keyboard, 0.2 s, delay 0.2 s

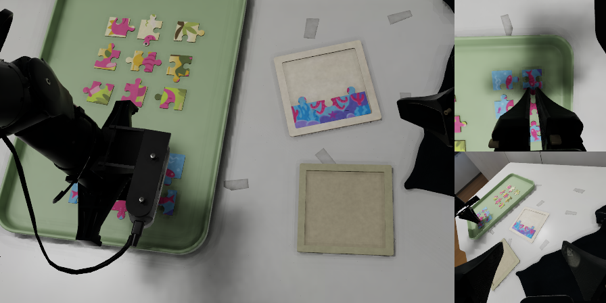R 138 619 309, -71 58 39, 66 37 65, 99. L -195 688 224, 26 96 -11, -18 -6 -98, 7. Camera 709, -13 92 37, 99 14 0

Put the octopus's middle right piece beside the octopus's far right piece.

R> d1 L> z15
